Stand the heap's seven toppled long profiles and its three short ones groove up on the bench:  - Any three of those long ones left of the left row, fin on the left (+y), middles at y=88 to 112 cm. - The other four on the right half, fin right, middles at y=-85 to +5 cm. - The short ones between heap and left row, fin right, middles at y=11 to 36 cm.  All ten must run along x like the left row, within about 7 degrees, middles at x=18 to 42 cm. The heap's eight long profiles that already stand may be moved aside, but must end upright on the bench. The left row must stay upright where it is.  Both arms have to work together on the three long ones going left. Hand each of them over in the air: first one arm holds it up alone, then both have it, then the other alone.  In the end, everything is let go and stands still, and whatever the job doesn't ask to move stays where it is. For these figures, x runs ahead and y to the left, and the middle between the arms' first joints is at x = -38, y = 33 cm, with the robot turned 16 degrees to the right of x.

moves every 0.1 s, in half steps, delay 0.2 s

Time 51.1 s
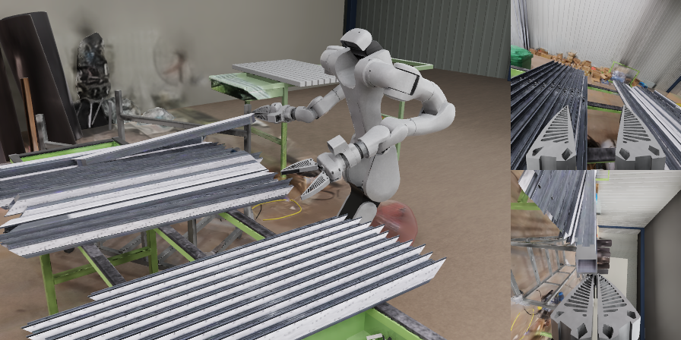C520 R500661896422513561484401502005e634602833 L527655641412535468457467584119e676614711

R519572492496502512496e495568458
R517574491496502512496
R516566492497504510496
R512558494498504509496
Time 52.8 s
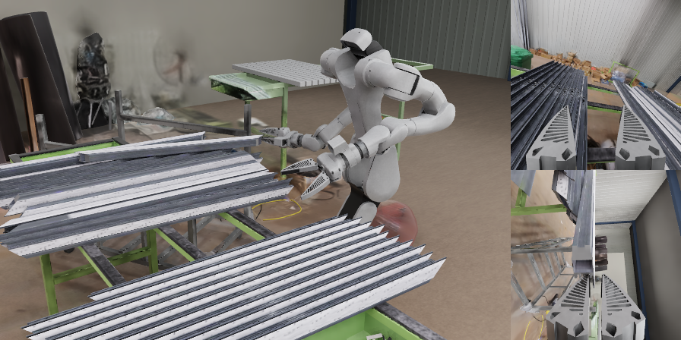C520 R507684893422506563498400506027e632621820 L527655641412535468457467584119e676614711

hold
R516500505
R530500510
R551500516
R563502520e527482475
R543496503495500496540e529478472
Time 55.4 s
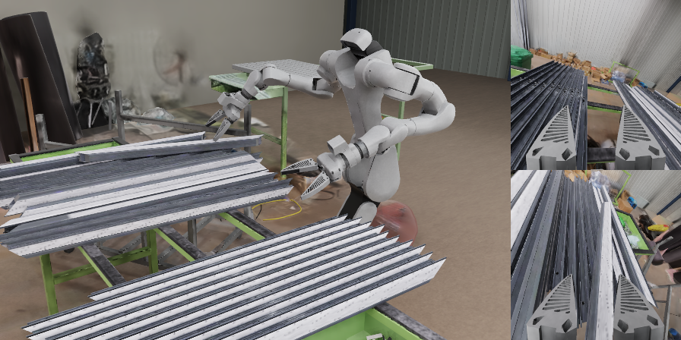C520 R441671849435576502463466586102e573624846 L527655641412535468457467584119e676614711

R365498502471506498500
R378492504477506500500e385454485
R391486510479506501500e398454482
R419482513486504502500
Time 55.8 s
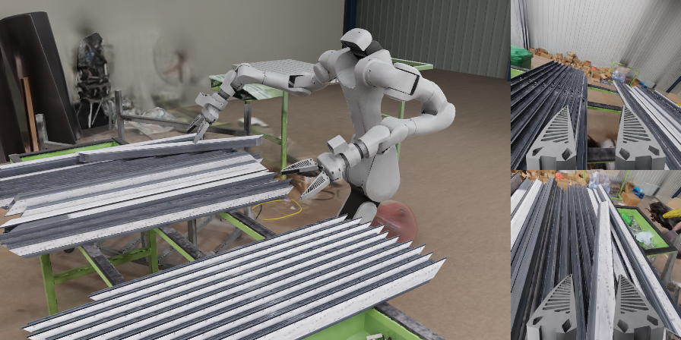C520 R418676848439578489464486592102e549620843 L527655641412535468457467584119e676614711

R437476510489504504500
R464482500495502504500
R485488496
R498498493
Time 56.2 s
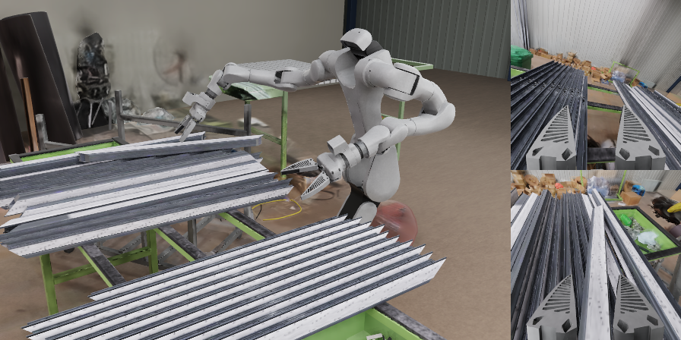C520 R406674851438577485467492594102e537615840 L527655641412535468457467584119e676614711

R502504494
R502504494
R504504495
R502504497
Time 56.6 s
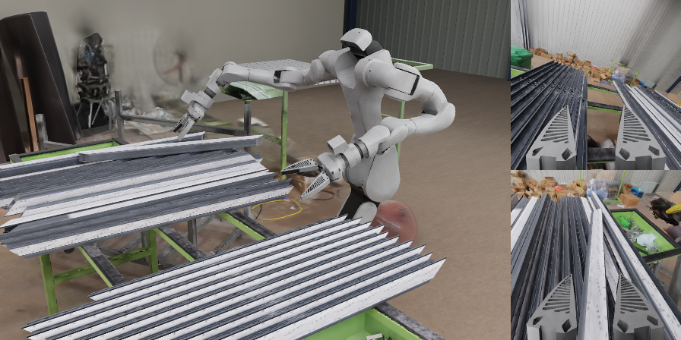C520 R406674850438577485467492594102e536615840 L527655641412535468457467584119e676614711

R503504500
R502504501
hold
hold
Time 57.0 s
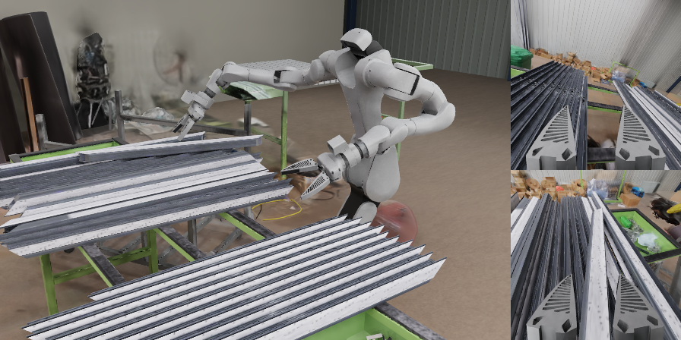C520 R406674850438577484467492594102e536615840 L527655641412535468457467584119e676614711

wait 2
R500528503
R502556507
R504564508
R501556508
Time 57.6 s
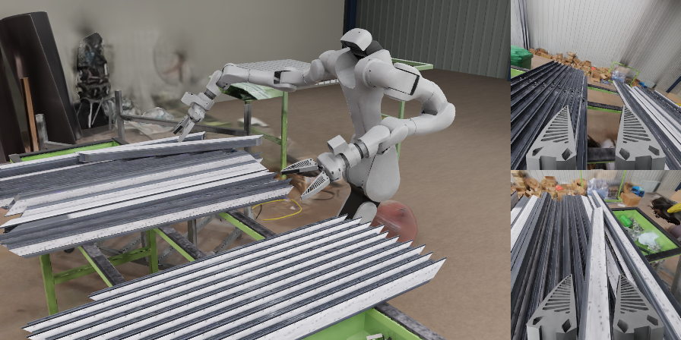C520 R406679850438577484467493594102e536616839 L527655641412535468457467584119e676614711

R501540506
R499524504
R498512503
R498508503
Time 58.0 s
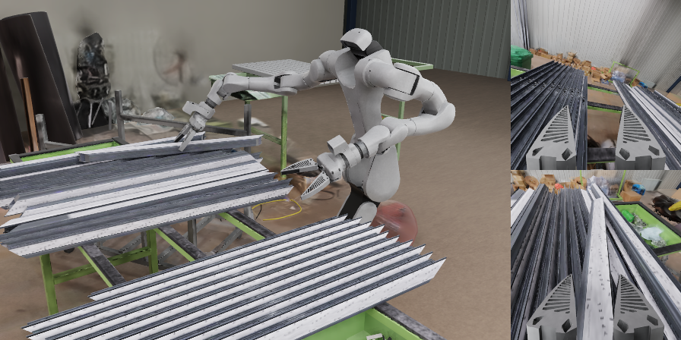C520 R407688851438577484467493594102e537620838 L527655641412535468457467584119e676614711

R498502503502502501460
R498500503502502501460
R500500500502500501460
R502500501500500500460
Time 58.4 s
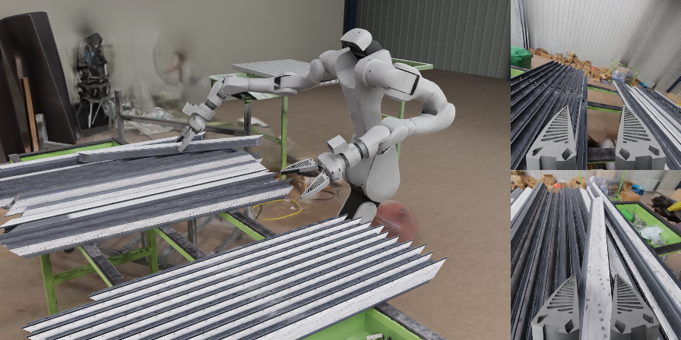C520 R406689851438577485467492594076e537620837 L527655641412535468457467584119e676614711

R502500501500500500460
R502500501500500500460
R502490501
R500478503
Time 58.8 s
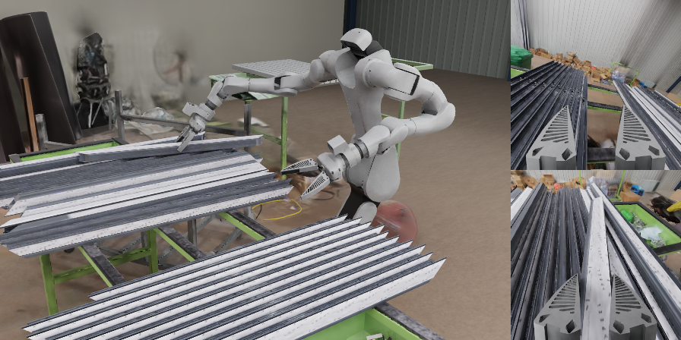C520 R406689851438577485467492594076e537620838 L527655641412535468457467584119e676614711

R499454502
R496436499
R495418496
R497410498
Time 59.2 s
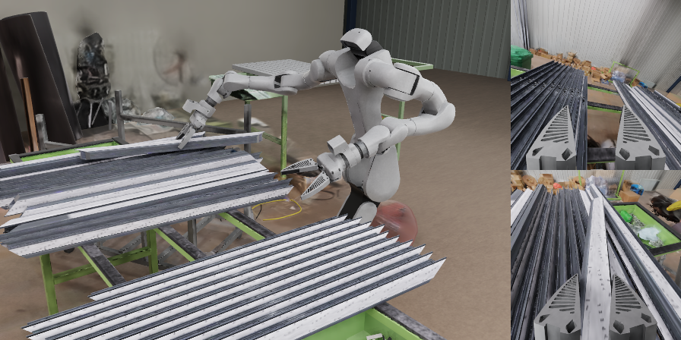C520 R407682852438577485468492594076e537618839 L527655641412535468457467584119e676614711

R497412498
R498424499
R500444497e488488499
R497458498e488496496
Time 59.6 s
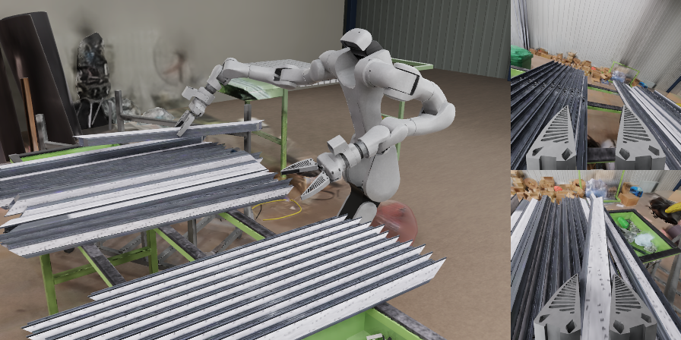C520 R407666852438577485468492594076e536612841 L527655641412535468457467584119e676614711

R493474492
R492484497
R494488501
R493488499
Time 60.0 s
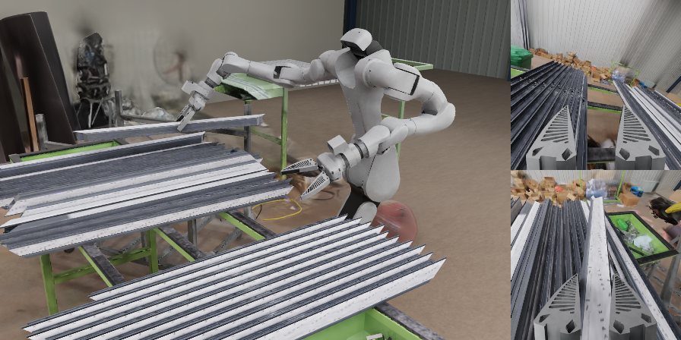C520 R407663852439578485467492594075e535611841 L527655641412535468457467584119e676614711

R493488499
R496490499
R497496500
R497496500
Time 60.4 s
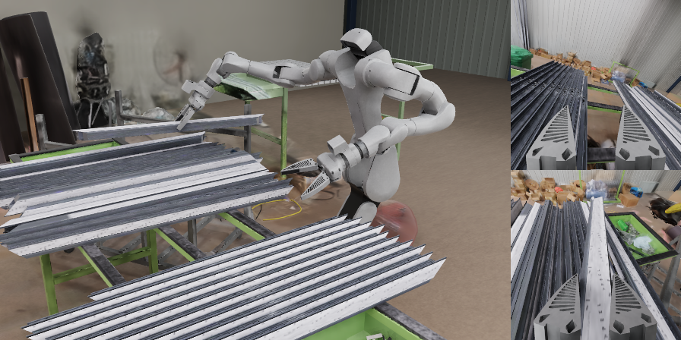C520 R407662852438577485467492594075e535611841 L527655641412535468457467584119e676614711

hold
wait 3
R499500484504496501490
R502500468508492503490
R505502438512484504490 L501502498498506499460e523496457
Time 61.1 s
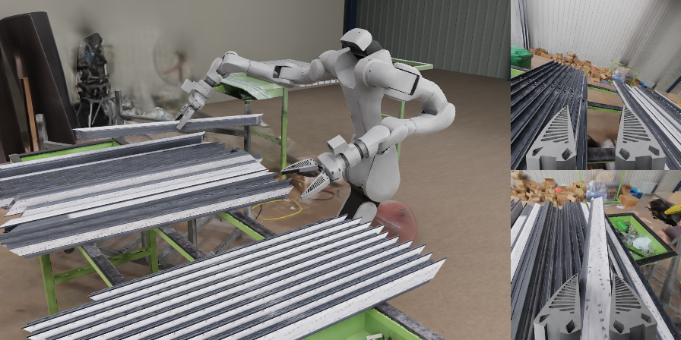C520 R406660850437576485466490593075e536611841 L527655641412535468457467584119e677614709

R507504419516480505490 L503506500497510498460e532496436
R509502391521472509490 L502512504492522494477
R509498378524468511490 L502514501489528494500
R511500367525464514490 L492516507487536490500e514514400
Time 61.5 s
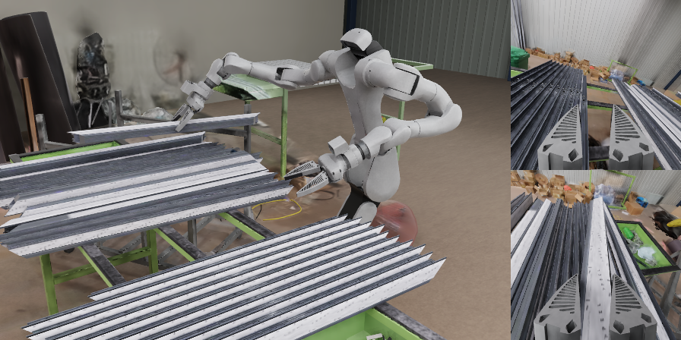C520 R406659832435574485453476585075e539614842 L528657640410536475464471589076e680615698

R511502367525464514490 L484514511486542489500e507520376
R514504367523464516490 L468506518484546488500
R513498369521466519490e514520495 L460502519486546489500
R513496369521464522490e514522495 L446490524485546491500
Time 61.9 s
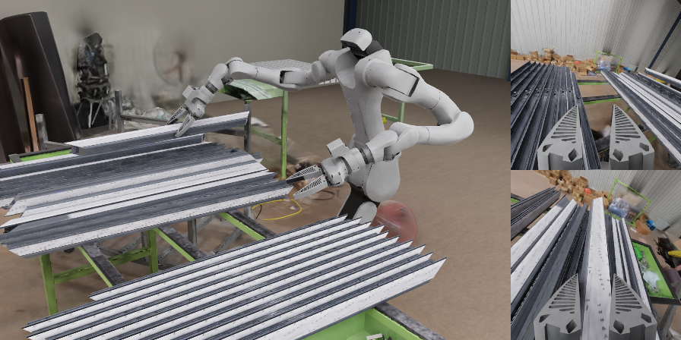C520 R407658809432571481439460568075e542617842 L526659641409541494485481597077e680618680

R517500364520464520490 L436486524483544489500
R516494368516464522490 L422476529482544491500
R516490371514464524490 L411470530482546491500
R517490374513464525490 L398462535480546490500
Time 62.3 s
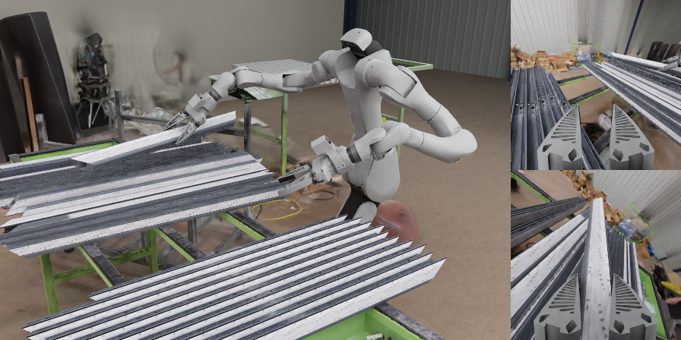C520 R410657783427563473432442545075e544619842 L515657647414548517514490598077e666622650

R523494372513464525490 L389454533480544490500
R519484373511464529490 L383444531481540493500e323408353
R519482373509462527490e498520486 L379438523482536494500e325378380
R521482377506462528490e496528482 L375432515480532497500
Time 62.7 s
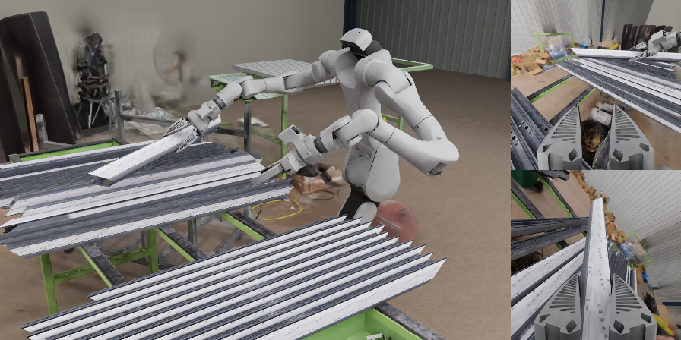C520 R414657758426553459436427522075e545620842 L496653658428557539545496589077e637616621

R525482376502464527490 L368420514480530500500
R526484378500464526490 L360410521483530499500e309406466
R526480381499462527490 L348402524483532499500e295408488
R526476384498462529490 L354402526484530501500e305408504
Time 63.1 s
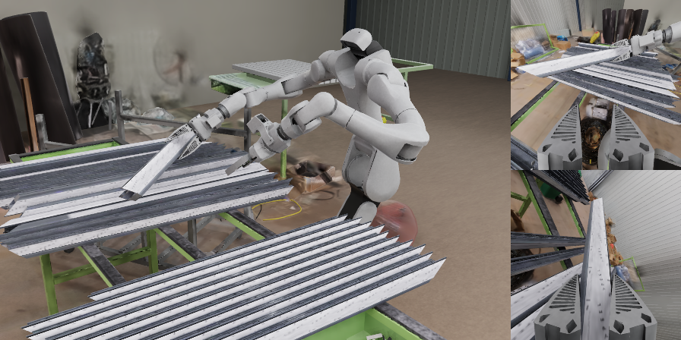C520 R420656731431541440448414501075e543625838 L475647665442566548563500577077e602597608

R530480386496464528490 L361402529484528501500e320406520
R534478387493464525490 L388410524489522504500e366420526
R538476388492462524490 L421420520495514506500
R544478390492460524490 L464460507498506503500
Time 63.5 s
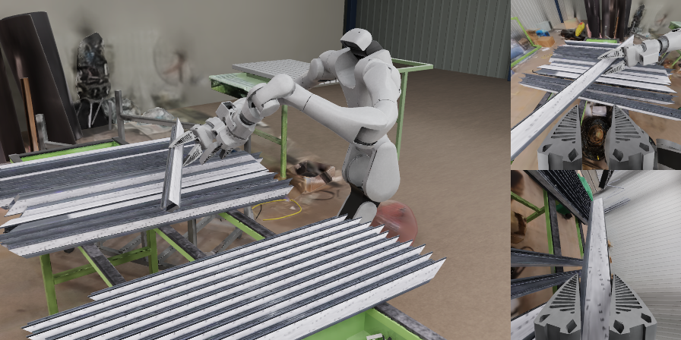C520 R428655708444529422466407490075e539629831 L455636670451570552575503566077e579587609

R548478393489460524490e467534434 L488484503
R552476396487460520490e464530429 L497496500
R561480398487460517490
R559478414486464515490
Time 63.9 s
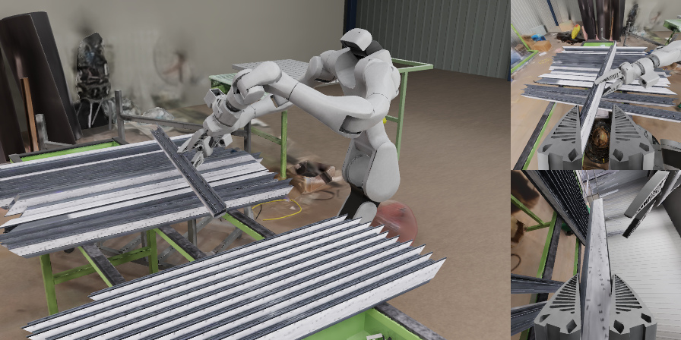C520 R437654690462518409482402488075e534634822 L452632671452570552576504565077e573582611

R552476429487470513490
R539480449491478508490
R528484464494484505490
R512486481496492502490
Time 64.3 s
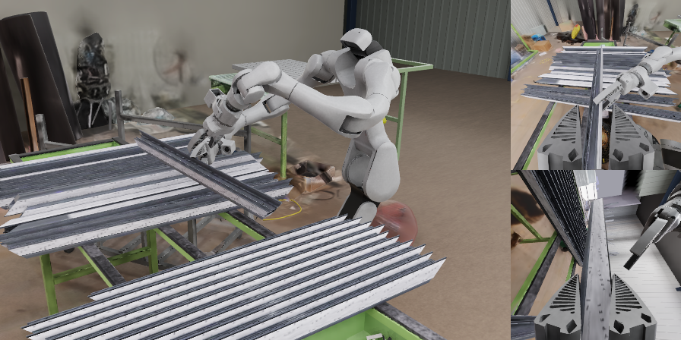C520 R449653677482510402493401491075e528636811 L452632671452570552576505565077e573582611

R503488490
R498492496
R500494497
R500494497
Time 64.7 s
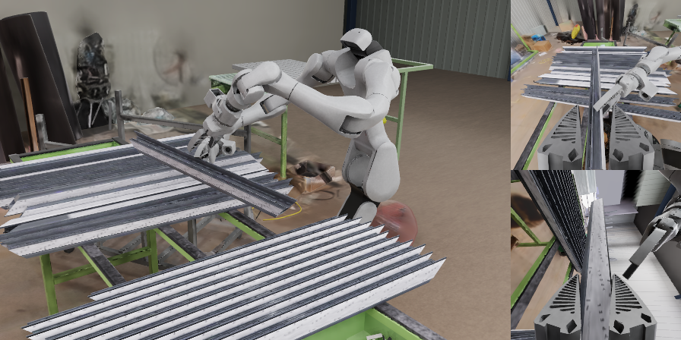C520 R450652674485509402494401492075e525636808 L452632671452570552576505565077e573582611

R501494496
R502494497
R501496498
hold
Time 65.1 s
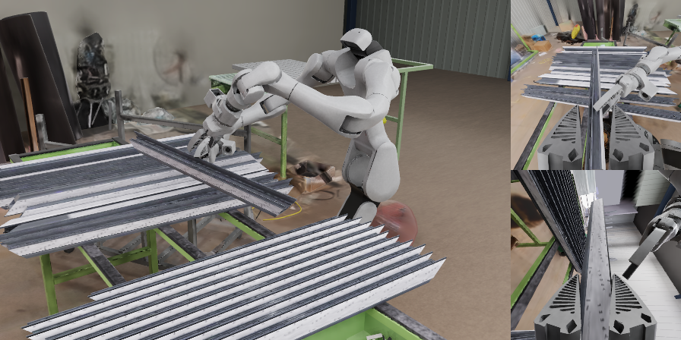C520 R450651674485508401494400492075e525636808 L452632671452570552576505565077e573582611

hold
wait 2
L498526499
L498552496
L499572494
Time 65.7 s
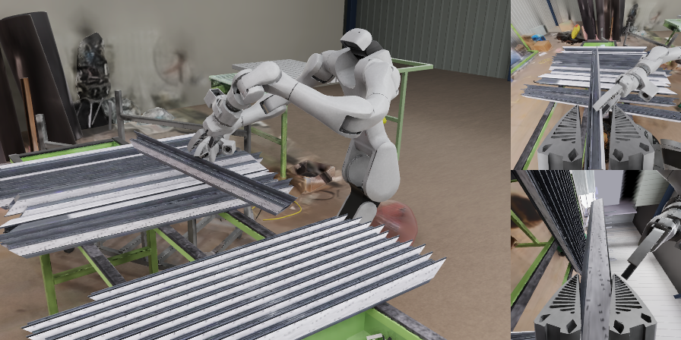C520 R450651674485508401494400492075e525636808 L452633671451570552576505564077e573584611

L501576493500498500500
L501570493
L501562496
L499548494
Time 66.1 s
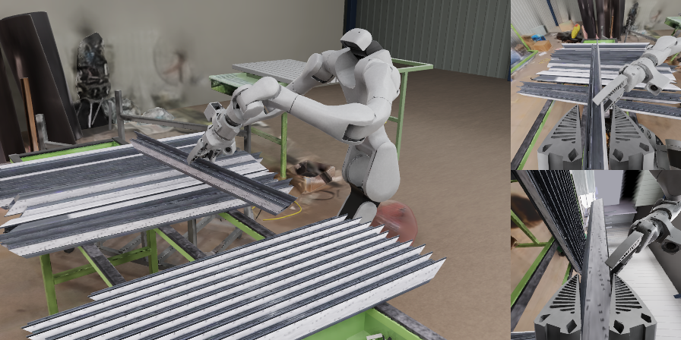C520 R450651674485508401494400492075e525636808 L451648670451570552576505565077e574589611

L501538496
L500522497
L501512498
L500506497500498500460
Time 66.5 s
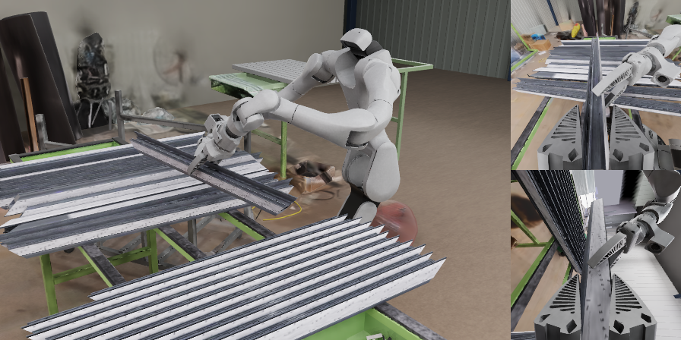C520 R450651674485508401494400492075e526636808 L451654670451570552576505565077e575592611

L498504499500498500460
L500500500500500500460
L503500502500500500460
L503500502500500500460
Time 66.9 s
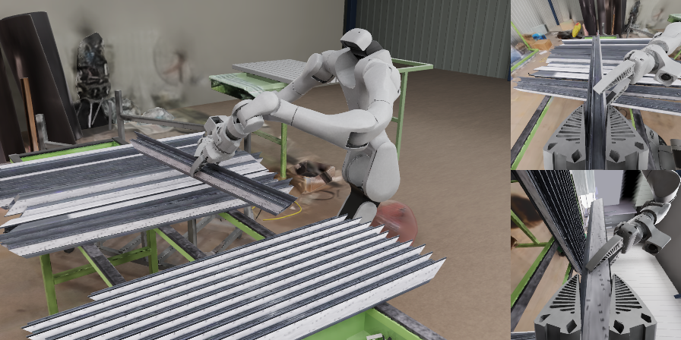C520 R450651674485508401494400492075e526636808 L451654669450570551575506565052e575592611

L503500502500500500460
hold
hold
hold
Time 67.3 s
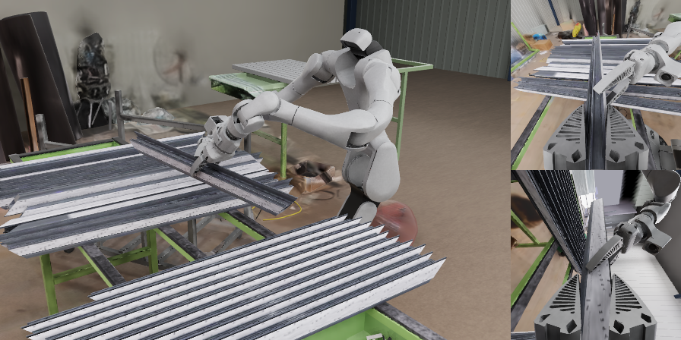C520 R450651674485508401494400492075e526636808 L451654669450570551575506565052e575592611

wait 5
R497500500500502500526
R497500500500502500526
R499500502500500500525
R499504502500500500505
hold
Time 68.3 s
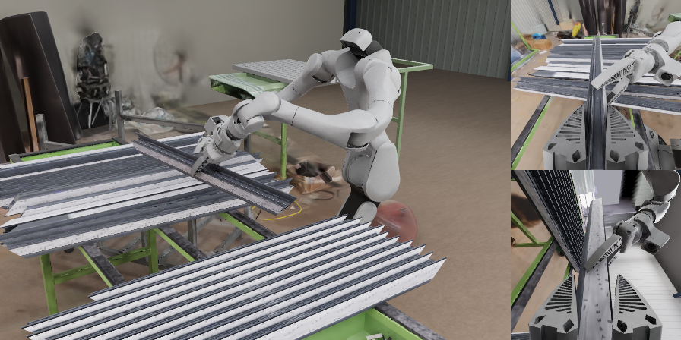C520 R450651674485508402494400493099e526636808 L451655670451570551576506565052e575592611

hold
hold
R515500514
R530498526
R548502542
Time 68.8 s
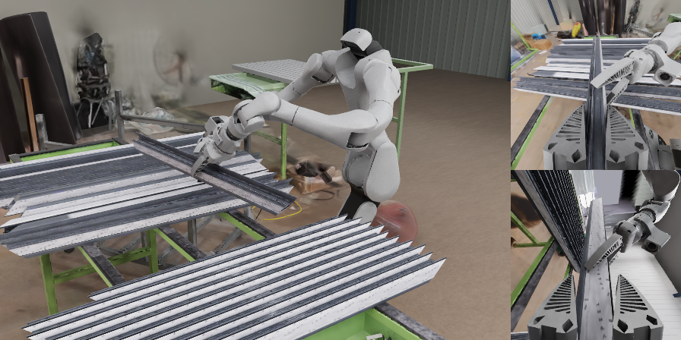C520 R452650675485507401494400493099e528636812 L451655670451570551576506565052e575592611

R559502551
R562504553
R559506551
R527504544504506495474 L487502490500496500490
